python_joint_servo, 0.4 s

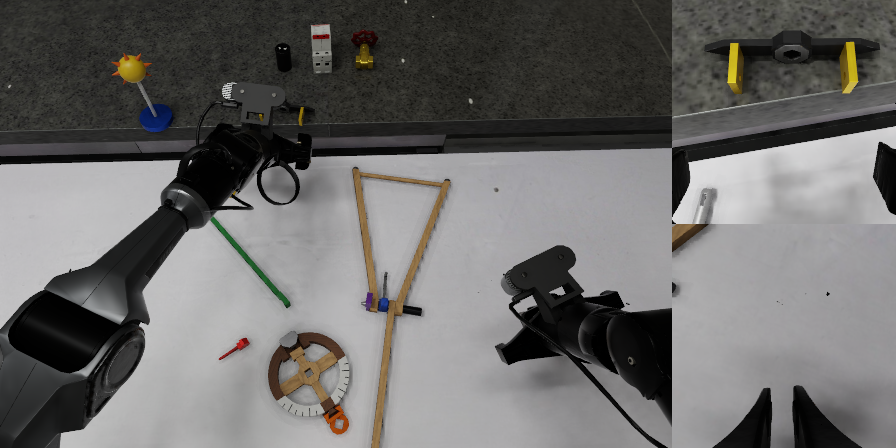R joints 6 69 -43 -2 45 -16, 258 -287 125, 42 2 -91, 36 -92 14, 8. L joints -25 135 -115 19 31 -27, 580 63 109, 71 -11 -69, -18 -98 -3, 99. Camera 91 -23 710, 48 -2 -88, -5 -100 0
right.servo_j([0.112, 1.209, -0.749, -0.027, 0.786, -0.288])
right.gripper.move(0.008)
left.servo_j([-0.439, 2.363, -2.001, 0.326, 0.545, -0.475])
left.gripper.move(0.099)

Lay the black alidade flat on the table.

left.servo_j([-0.437, 2.342, -2.013, 0.354, 0.482, -0.507])
